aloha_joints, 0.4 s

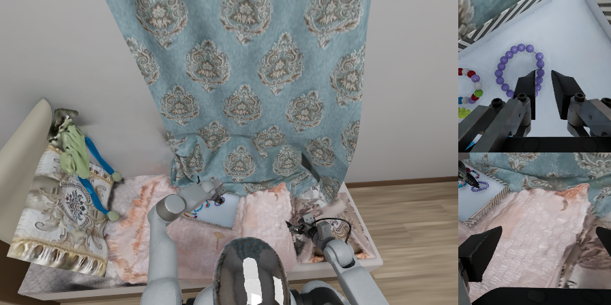R joints -105 43 56 128 47 -34 -8, 413 -315 275, 77 25 -58, 30 -95 -2, 98. L joints -20 -82 107 -46 -100 23 16, 654 41 55, 25 -29 -92, -77 -64 0, 20. Camera -69 42 1345, 66 -4 -75, -7 -100 0
[-0.351, -1.438, 1.870, -0.809, -1.738, 0.402, 0.274, 0.20, -1.828, 0.756, 0.979, 2.229, 0.816, -0.595, -0.141, 1.00]

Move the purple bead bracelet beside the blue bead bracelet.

[-0.292, -1.451, 1.812, -0.736, -1.674, 0.418, 0.292, 0.21, -1.828, 0.756, 0.979, 2.229, 0.816, -0.595, -0.141, 1.00]
